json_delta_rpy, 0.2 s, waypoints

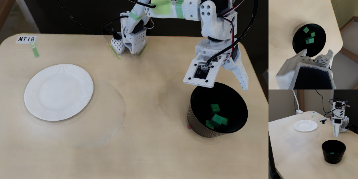R 232 182 143, 35 29 -89, 52 73 44, 52. Camera 442 -14 451, -54 5 -84, 4 100 4

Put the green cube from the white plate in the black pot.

{"done": true}
